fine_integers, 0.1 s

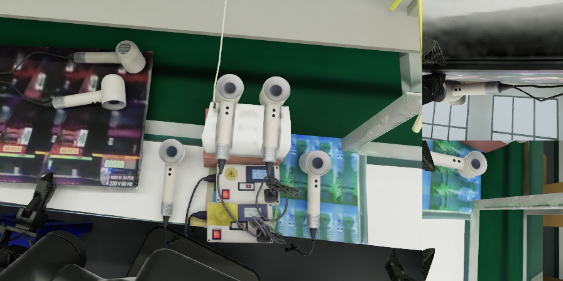R 381 -436 270, 75 33 -57, 40 -92 -2, 95. L 134 558 52, 97 20 -14, 13 6 99, 6. Camera 173 5 1148, 26 12 -96, 43 -90 0
38145,-43590,26968,-25676,-5223,-13328,9460,13418,55785,5160,11740,14799,12579,588

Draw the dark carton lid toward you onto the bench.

38145,-43590,26968,-25676,-5223,-13328,9460,8295,54680,4775,11803,14990,12494,0
